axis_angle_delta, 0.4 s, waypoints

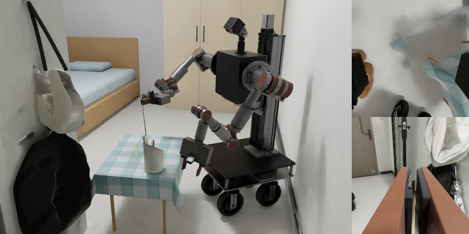R 597 98 418, 84 55 3, 55 -84 -1, 4. L 460 444 160, 24 0 -97, 60 -78 15, 72. Camera 988 1678 923, -32 -88 -34, -94 34 0

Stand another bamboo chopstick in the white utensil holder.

right position: 0.0 2.6 -0.2; rotation: 0.58 0.12 -0.81 0.3; gripper: 0.0
left position: 0.0 0.0 0.0
